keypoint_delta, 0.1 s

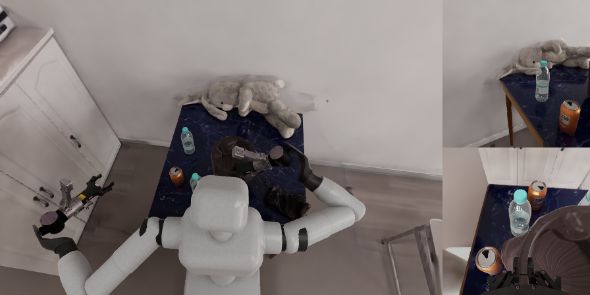R 33 1003 499, -77 64 4, 6 1 100, 11. L -541 1026 477, 48 28 83, 86 1 -50, 71. Camera 1263, -1 84 54, 100 1 0

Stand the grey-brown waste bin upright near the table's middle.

R497500495500500510498499487
